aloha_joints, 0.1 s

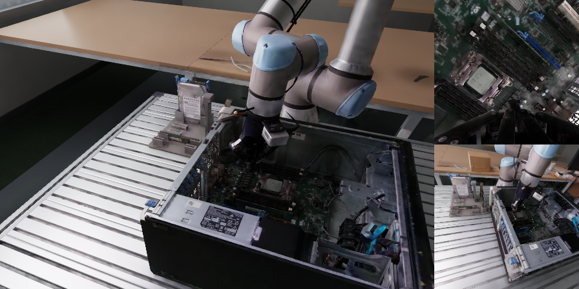R joints 63 -100 139 -131 -96 113, 349 -56 87, -2 -10 -99, 65 -76 6, 2. Camera 960 83 604, -76 -28 -59, -35 94 1
[1.106, -1.751, 2.430, -2.283, -1.680, 1.975, 0.02]

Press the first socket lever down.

[1.097, -1.780, 2.446, -2.284, -1.710, 2.150, 0.02]
